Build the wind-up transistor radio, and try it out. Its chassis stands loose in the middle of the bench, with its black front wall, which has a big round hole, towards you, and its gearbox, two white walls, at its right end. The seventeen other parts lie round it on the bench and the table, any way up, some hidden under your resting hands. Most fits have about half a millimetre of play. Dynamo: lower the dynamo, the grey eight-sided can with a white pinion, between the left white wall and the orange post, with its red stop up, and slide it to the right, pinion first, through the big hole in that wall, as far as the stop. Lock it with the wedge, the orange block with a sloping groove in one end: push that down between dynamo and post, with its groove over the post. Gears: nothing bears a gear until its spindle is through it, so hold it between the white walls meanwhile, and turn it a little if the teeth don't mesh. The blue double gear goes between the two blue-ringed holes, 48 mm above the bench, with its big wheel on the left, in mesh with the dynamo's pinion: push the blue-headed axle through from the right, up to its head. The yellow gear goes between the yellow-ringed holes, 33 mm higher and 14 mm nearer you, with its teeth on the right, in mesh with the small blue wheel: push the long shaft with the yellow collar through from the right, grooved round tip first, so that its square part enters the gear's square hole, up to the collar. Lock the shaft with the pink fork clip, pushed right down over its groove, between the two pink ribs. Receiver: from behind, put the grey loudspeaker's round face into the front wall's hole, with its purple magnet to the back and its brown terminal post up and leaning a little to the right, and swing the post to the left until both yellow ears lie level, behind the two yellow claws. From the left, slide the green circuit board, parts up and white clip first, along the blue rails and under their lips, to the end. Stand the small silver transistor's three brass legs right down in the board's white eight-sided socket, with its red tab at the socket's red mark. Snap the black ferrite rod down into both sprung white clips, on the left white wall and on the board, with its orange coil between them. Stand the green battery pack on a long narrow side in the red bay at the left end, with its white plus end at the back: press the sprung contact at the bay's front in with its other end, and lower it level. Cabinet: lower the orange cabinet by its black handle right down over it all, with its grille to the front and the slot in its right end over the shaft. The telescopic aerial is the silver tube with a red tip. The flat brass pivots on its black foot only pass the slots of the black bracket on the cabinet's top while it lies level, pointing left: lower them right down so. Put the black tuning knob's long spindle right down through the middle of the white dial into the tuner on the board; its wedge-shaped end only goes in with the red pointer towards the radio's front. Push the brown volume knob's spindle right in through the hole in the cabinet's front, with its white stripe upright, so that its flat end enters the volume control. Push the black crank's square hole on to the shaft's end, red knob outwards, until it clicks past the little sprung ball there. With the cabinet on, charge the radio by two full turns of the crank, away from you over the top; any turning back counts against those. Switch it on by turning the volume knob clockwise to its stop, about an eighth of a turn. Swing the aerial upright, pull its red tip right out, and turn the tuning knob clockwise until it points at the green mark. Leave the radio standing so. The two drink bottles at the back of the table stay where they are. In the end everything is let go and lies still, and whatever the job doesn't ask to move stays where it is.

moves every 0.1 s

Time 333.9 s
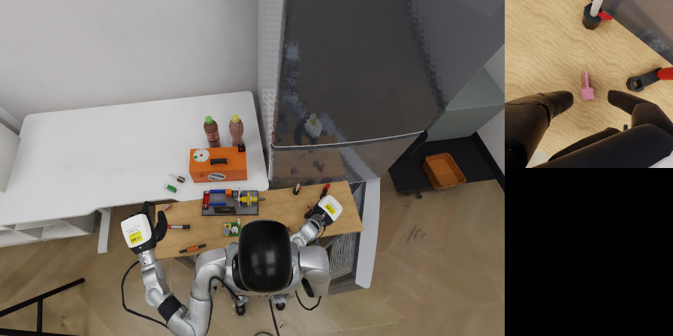C562 R564767341485592537573485566040e553738268 L419725324518550584450430552025e458719237

R502501499
R502501498
R502501498
R502501498
R502501498
R502501498
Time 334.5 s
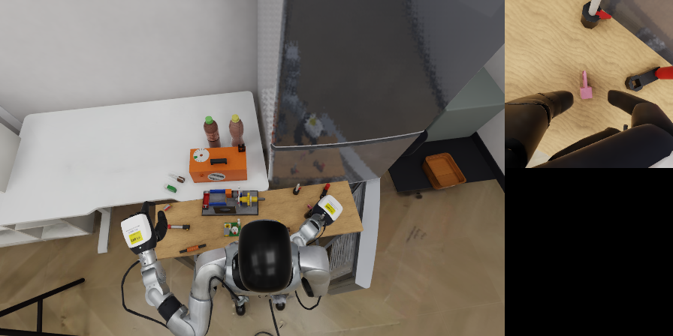C562 R565766341486592537573484566041e553738268 L419725324518550584450430552025e458719237

R501501498
hold
hold
hold
R499508501500500501486
